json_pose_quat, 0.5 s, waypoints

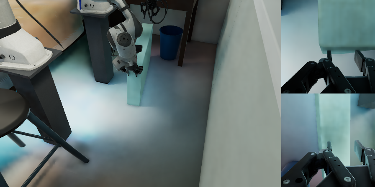R -325 -520 459, 14 16 -98, 98 15 16, 44. L -372 -88 285, 6 -44 -89, -99 -14 0, 44. Camera -727 825 1011, 23 -70 -67, -95 -32 1
{"right": {"position": [-0.325, -0.520, 0.459], "rotation": [0.001, 0.644, 0.757, 0.108], "gripper": 0.044}, "left": {"position": [-0.372, -0.088, 0.285], "rotation": [0.152, 0.733, -0.640, 0.172], "gripper": 0.044}}

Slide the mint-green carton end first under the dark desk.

{"right": {"position": [-0.322, -0.518, 0.461], "rotation": [-0.003, 0.644, 0.757, 0.107]}, "left": {"position": [-0.365, -0.138, 0.285], "rotation": [0.173, 0.730, -0.631, 0.198]}}
